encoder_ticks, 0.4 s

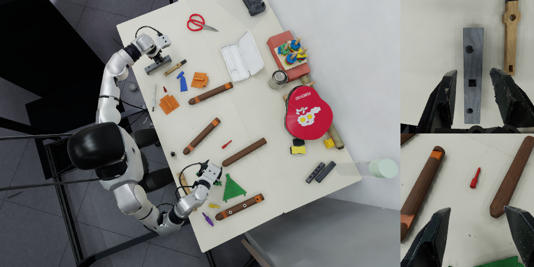R joints -21 -45 -7 -33 41 74 24, 310 -144 112, 61 51 -60, 63 -78 -3, 55. L joints -67 80 -63 49 -60 65 -37, 267 422 66, 26 5 -96, 17 -98 0, 36. Camera 240 -160 1040, 7 17 -98, 93 -37 0
1804,1533,1973,1671,2513,2886,2326,55,1289,2958,1329,2609,1368,2791,1622,36

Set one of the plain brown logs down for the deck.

1645,1679,2030,1723,2847,3097,1836,54,1289,2958,1329,2609,1368,2791,1622,37
